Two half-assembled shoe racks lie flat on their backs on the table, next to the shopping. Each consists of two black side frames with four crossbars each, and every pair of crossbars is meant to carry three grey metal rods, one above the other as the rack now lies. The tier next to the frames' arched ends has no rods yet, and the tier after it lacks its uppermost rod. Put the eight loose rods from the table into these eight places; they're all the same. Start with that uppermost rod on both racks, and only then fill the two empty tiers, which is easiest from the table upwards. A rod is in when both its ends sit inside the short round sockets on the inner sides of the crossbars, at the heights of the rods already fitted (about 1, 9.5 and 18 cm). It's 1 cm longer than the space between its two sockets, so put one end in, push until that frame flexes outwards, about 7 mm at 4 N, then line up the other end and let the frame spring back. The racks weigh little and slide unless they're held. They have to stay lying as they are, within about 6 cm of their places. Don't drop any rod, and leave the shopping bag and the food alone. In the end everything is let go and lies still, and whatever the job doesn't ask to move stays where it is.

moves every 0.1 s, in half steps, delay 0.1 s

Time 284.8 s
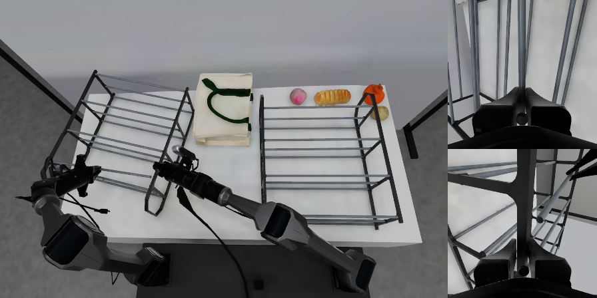C567 R425730327422547542452413509015 L372728324515580558488560421007

R502504501
R502504501
R502504501
R502504501
R502504501
R502504501
R502504501 L501500498501502498493
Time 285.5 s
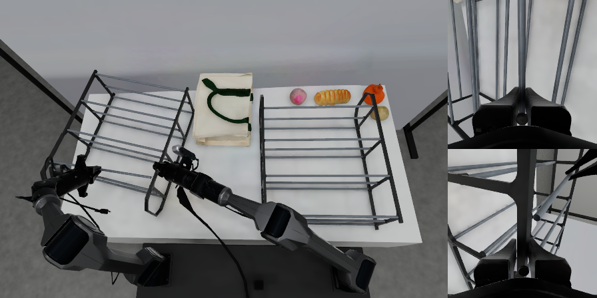C567 R425730327422547542452413509015 L372728324515580558488560421007

R502506501 L498500495501504498493
R502504501 L498500492501506498493
R504504502 L498502487501508498493
R502506501 L498502487501508498493
R502504501 L498504487501508498493
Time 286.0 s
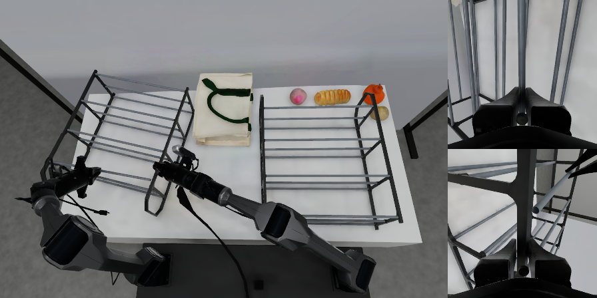C567 R425730327422547542452413509015 L372729322516580558484560421007

R504504502 L497504489501506498493
R504506502 L499504490501506498493
R502506501 L499504493
R502506501 L501504494
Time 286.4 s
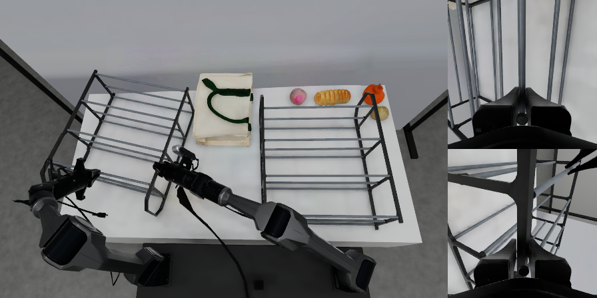C567 R425730327422547542452413509015 L371729321517580557481560422007

R502504501 L502502496
R504504502
R502506501 L504500497
R502506501
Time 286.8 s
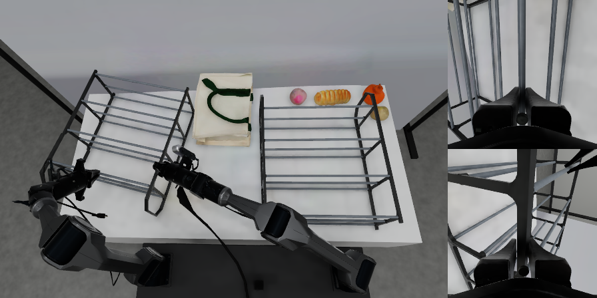C567 R425730327422547542452413509015 L371729321517580557480560422007

R504504502
R502504501
R502506501
R502506501
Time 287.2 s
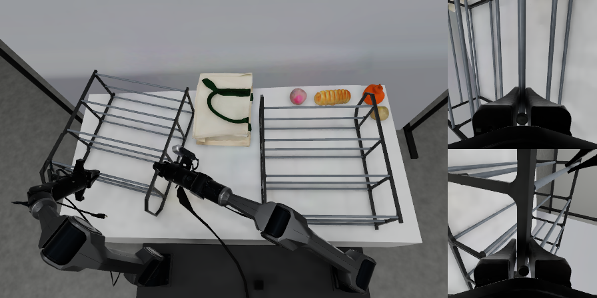C567 R425730327422547542452413509015 L371729321517580558481560423007

R502504501
R502504501
R504504502
R504506502
R502504501
R502504501 L504502500
R502504501 L507502499
R502504501 L510504499500500500493
L510504499
L510504499
L511506497502500501493
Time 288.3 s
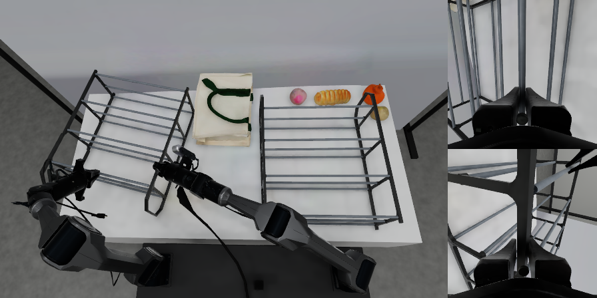C567 R425730327422547542452413509015 L371729321518579558482561423007

R502502501 L511506497
L508506498
L508504498
L506504497
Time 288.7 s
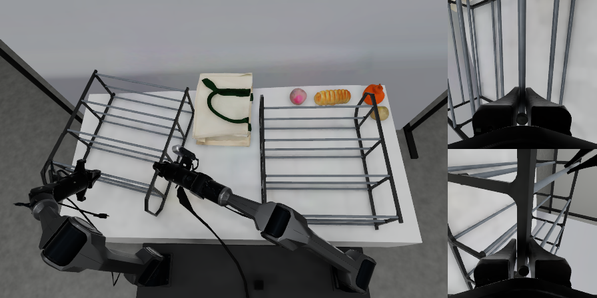C567 R425730327422547542452413509015 L372729321517579559481562424007

L506504497
L505504498
L505504498
L503502499
